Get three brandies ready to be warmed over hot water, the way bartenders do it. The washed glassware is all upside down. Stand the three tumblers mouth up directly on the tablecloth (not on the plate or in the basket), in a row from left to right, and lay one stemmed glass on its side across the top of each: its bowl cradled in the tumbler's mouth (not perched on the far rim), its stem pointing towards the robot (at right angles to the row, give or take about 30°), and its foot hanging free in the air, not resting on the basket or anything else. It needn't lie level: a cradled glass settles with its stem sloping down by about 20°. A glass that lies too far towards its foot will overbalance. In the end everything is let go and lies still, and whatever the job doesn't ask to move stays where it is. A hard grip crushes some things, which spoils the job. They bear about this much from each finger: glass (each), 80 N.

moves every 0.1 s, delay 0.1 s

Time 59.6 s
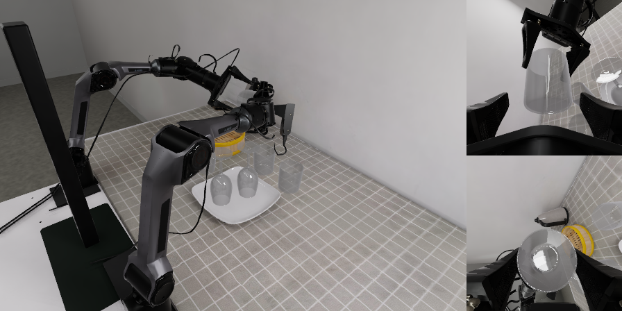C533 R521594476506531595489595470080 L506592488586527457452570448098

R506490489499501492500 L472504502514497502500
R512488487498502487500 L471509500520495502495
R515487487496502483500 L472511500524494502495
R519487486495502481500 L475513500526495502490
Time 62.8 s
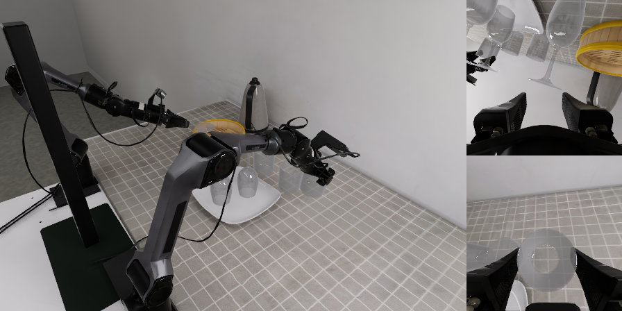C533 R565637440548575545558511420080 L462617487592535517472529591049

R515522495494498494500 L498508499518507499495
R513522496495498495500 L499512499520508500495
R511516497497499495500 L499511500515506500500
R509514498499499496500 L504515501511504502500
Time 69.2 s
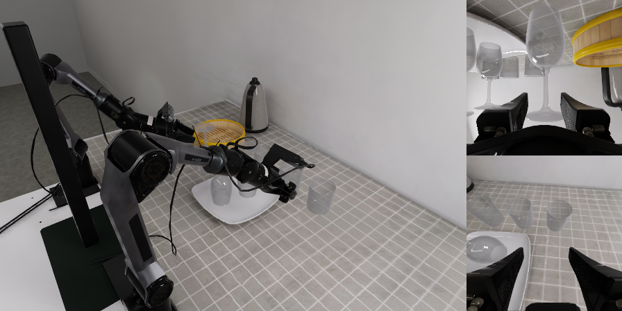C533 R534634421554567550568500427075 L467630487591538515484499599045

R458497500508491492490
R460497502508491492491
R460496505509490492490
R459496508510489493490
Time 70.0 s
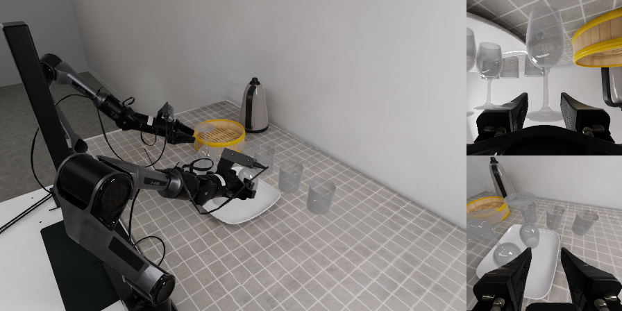C533 R507630425549547573583501444047 L467630487591538515484499599045

R470496514506489496500
R474497514504490497500
R477498512503491498500
R480500510502493499500
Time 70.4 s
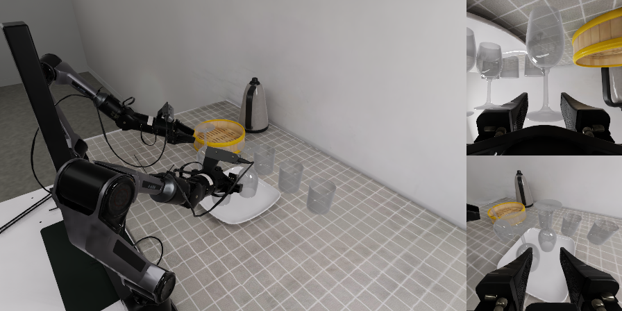C533 R497628430541539582589501455045 L467630487591538515484499599045

R484502508501494499500
R489503505501496499500
R492504504500497500500
R492505504
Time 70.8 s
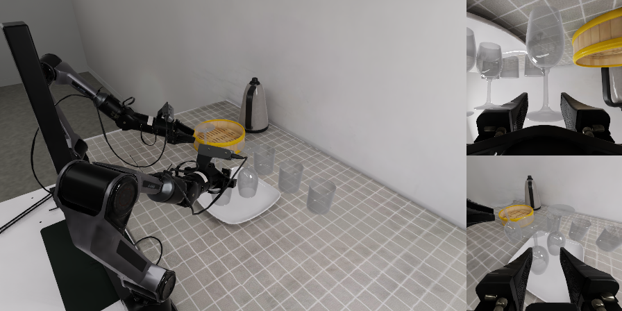C533 R492626433536536586592500461045 L467630487591538515484499599045

R491506505499497501500
R492505505499497500500
R493505505499497500500
R493504505
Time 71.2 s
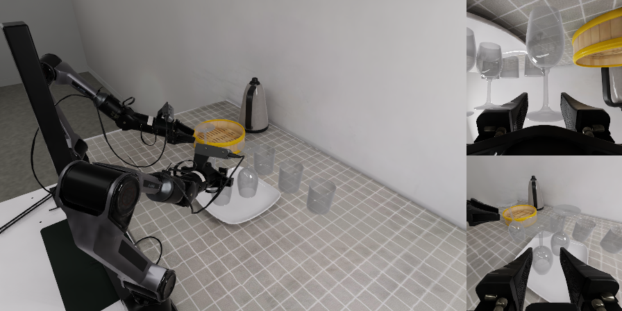C533 R490627434534536587593501464045 L467630487591538515484499599045

R496504504
R498503503
R500503503
R500503503
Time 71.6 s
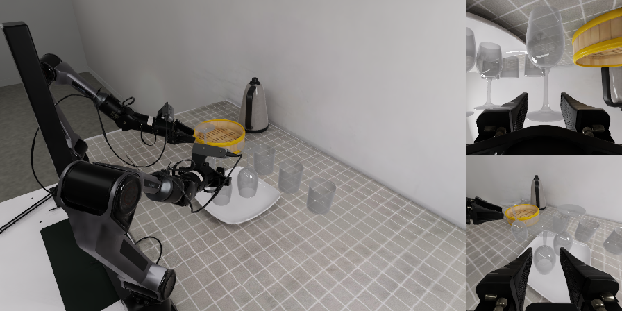C533 R488627435532537587594500465045 L467630487591538515484499599045

R501503502
R501503502
R501502502
hold
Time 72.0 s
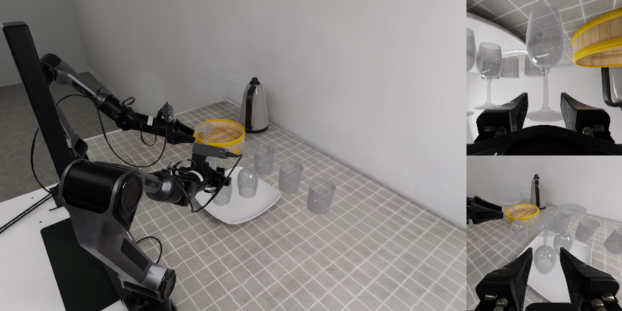C533 R488627435532537587594500465045 L467630487591538515484499599045

hold
hold
hold
R502502505 L506502502
R503505511 L512504503
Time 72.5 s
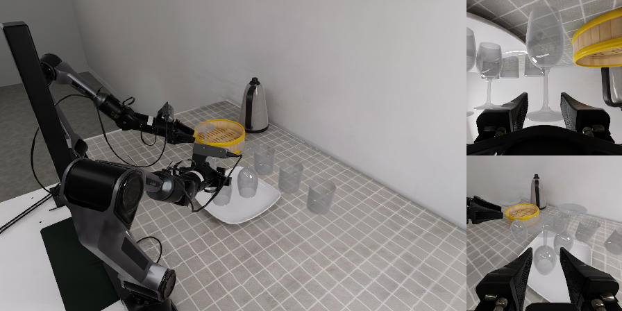C533 R488628435532537587594500465045 L467630487591538515484500599045

R505506517500499500495 L518506503500500499495
R506507519500499500495 L520506503500500499495
R505506517501499500491 L519505503500500499491
R505505514501500500493 L516504502501501499493
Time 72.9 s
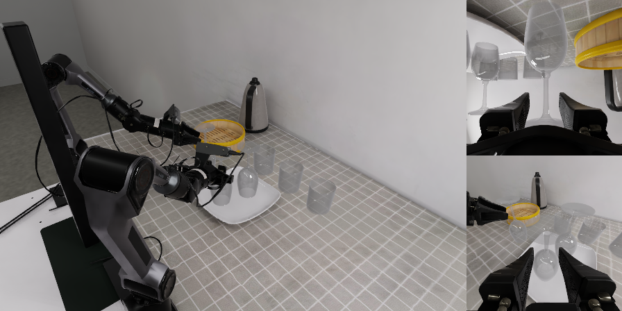C533 R490630441531537587594500466039 L472633488591538515484500599039

R505504511 L513503502
R504503509 L510502502
R504503508 L509502502
R504503507 L509502502
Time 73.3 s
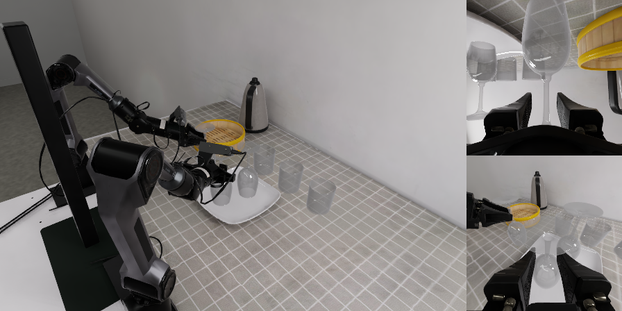C533 R491632445531537588594500466034 L477634489591538515484500599034

R504503507 L509502502
R503502505 L507501501
R502501502 L504500501
hold
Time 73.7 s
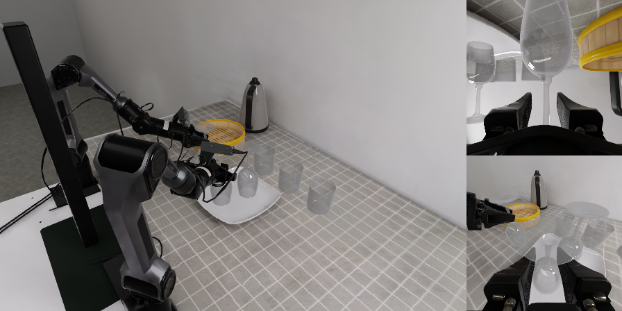C533 R492633447531537588594500466034 L479635489591538515484500599034

hold
hold
R502500500500500500495 L501499500500500499495
R502500501500500500495 L501500500500500500495
R501500501500500500490 L501500500500500500490
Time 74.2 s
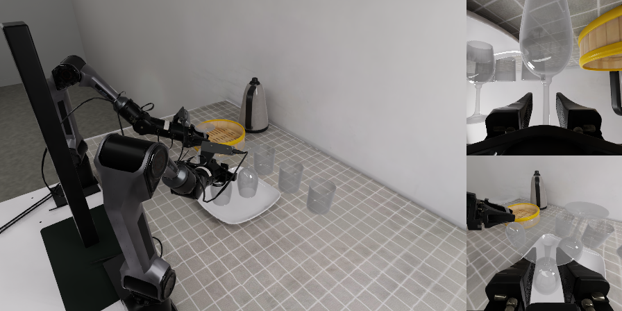C533 R492633447531537588594500466031 L479635489592537515484500599031

R500500500500500500490 L501500500500500500490
R500500500500500500490 L500501500500500500490
R500500500500500500490 L500501500500500500490
R500500500500500500491 L500501500500500500491
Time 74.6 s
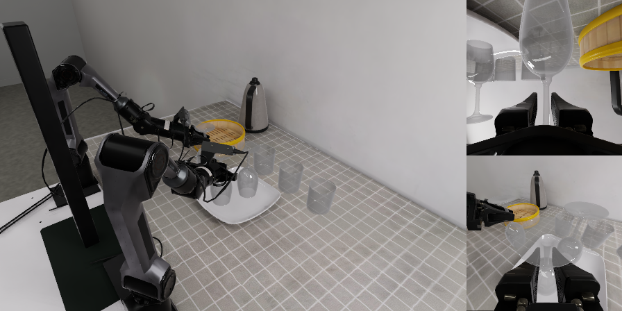C533 R492633447531537588594500466017 L480635489592537515484500599017

R500500500500500500493 L500500500500500500493
R500500500500500500494 L500500500500500500494
R500500500500500500495 L500500500500500500495
R500500500500500500495 L500500500500500500495
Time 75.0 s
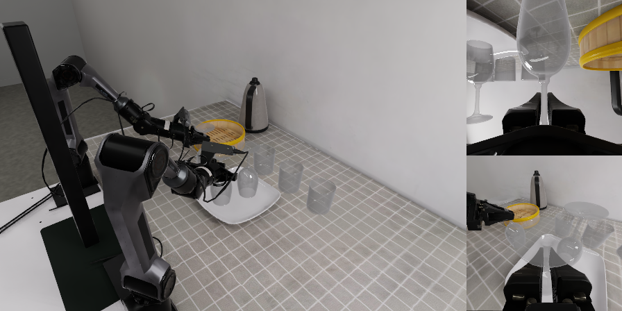C533 R492633447531537588594500466008 L480635489592537515484500599008

R500500500500500500495 L500500500500500500495
R500494500500500501505 L500497500500500500505
R500488500 L500494500
R502478498502503505500 L500485498500501499500
R503468495505506508500 L499476497500501498500
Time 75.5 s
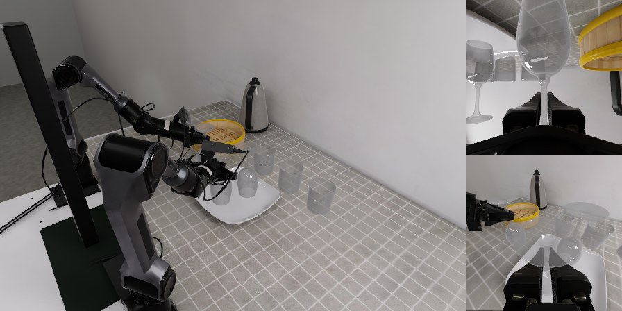C533 R492632447531538587594501466008 L480635489591538515484500599008

R505467492507509514500 L500468495502502496500
R506469490509511518500 L501466494504503495500
R506473488510512520500 L502472493508505496500
R507475487510512521500 L503478493512507497500
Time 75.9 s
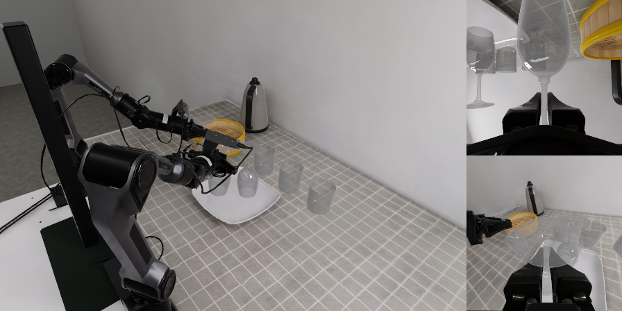C533 R494622446534536587589516458008 L480627489593534514485499599008

R508476487510512522500 L503484493515508498500
R508477487510512522500 L504487493516509498500
R508478487510512521500 L504489495516509498500
R508479487510512521500 L505488496516509498500
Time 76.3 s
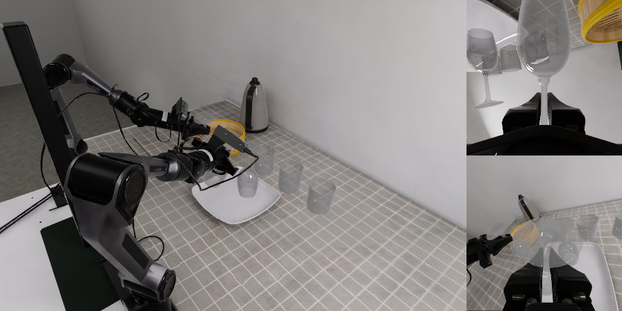C533 R496616442538535586576541449008 L481624487594532510494485599008

R509480487510511521500 L506488497516508498500
R509481487510511522500 L507490497517508498500
R508482486510511522500 L507492497517508498500
R508484486510511522500 L507493497517508498500
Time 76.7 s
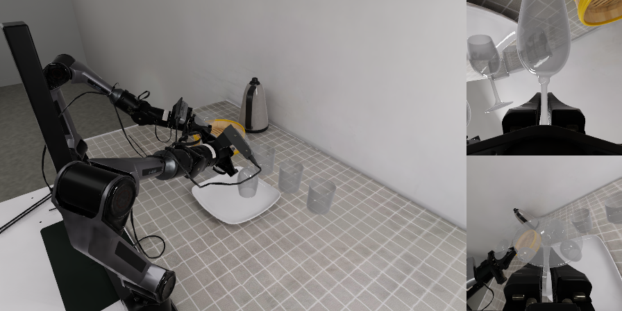C533 R500610438542535584557562445008 L482622485595530506503469595008

R508485486510511521500 L508493497516508498500
R509486487511511521500 L508493497516508498500
R509487487510511521500 L508493498516508498500
R509487487510511521500 L508494498516508498500
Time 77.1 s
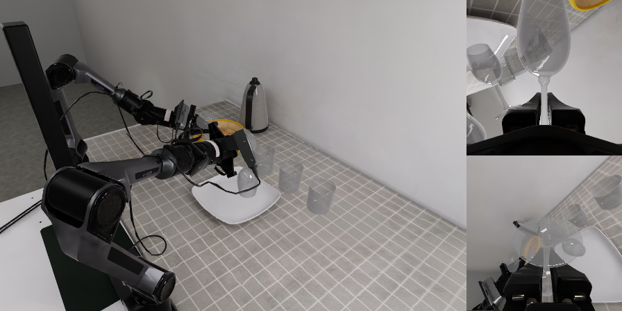C533 R504607434545537581533578447008 L484622484596529502512453588008

R509488488510511521500 L509494497517509498500
R508489488510511521500 L509495497517509498500
R509491488510511522500 L509495497516509498500
R509492488510510521500 L509495497516508498500
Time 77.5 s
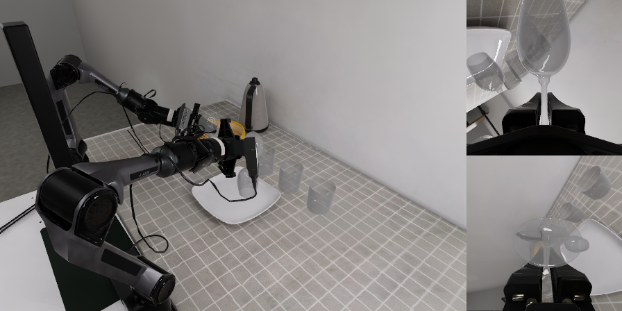C533 R508605430547539579506588453008 L487621484596528498520439577008

R509493489510510521500 L509496497516508498500
R508493490510510521500 L509496497516508498500
R509495490510510521500 L510497497516509498500
R509496490510510521500 L510497497516509498500
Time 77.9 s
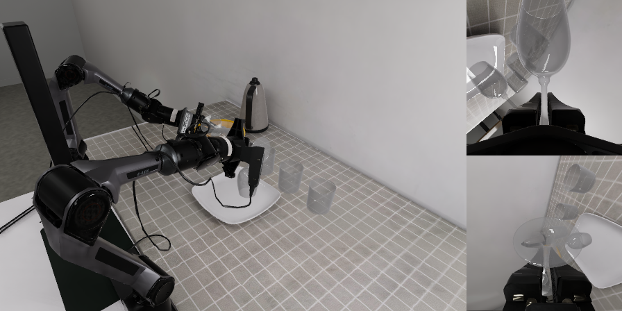C533 R512604427549542577480591463008 L490622483596528493526427563008

R510498492510510522500 L510497497516509498500
R510500493509510522500 L510498498516508498500
R510503494509510523500 L510498498516508497500
R510505495509510523500 L510498498516509497500
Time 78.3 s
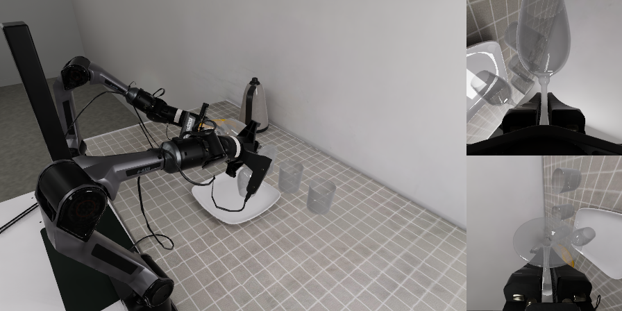C533 R517603424549545575456587477008 L493623482595529489531417547008

R510506496509510523500 L511499497515509497500
R510506497509510523500 L511499497515509497500
R511507497509509523500 L511500497515509497500
R511507498509509523500 L511500498516509498500
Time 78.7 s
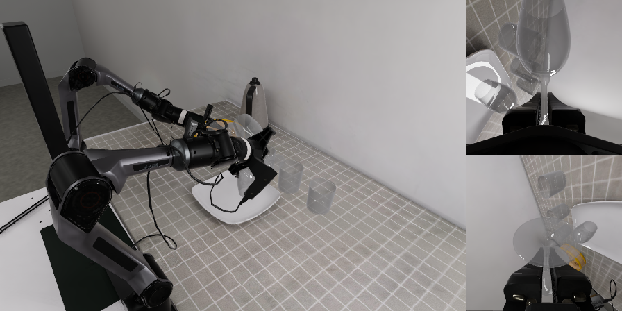C533 R522605421548550573434575492008 L496624481594529484533410530008

R511508499509509523500 L511500498516509497500
R510509499509509523500 L511500498515509497500
R510510500510509524500 L511501498515509497500
R510510501510508524500 L511502498515509497500
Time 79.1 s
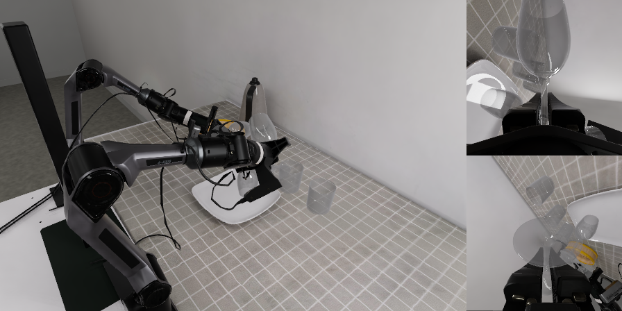C533 R527608420545554571418557508008 L500625480593531479534406511008

R511510502510508524500 L511502498515509497500
R511511503510508524500 L511502499515509497500
R511511504510508524500 L511502499515509497500
R510512505510507524500 L511502499516509497500
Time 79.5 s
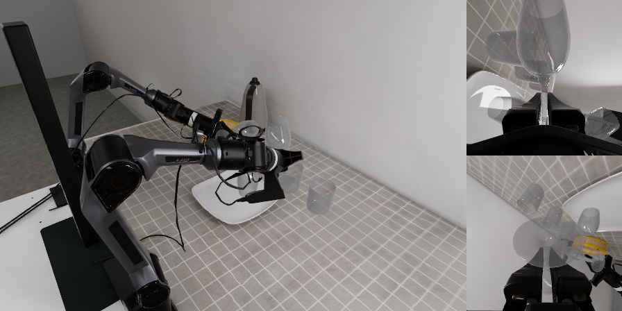C533 R533613420539558572409534522008 L504628479591533474532405493008

R511512506510507524500 L511503499516509496500
R511513507510507524500 L511503499515509496500
R510513508511506524500 L511504499515509496500
R511514508511506524500 L511504499515509496500
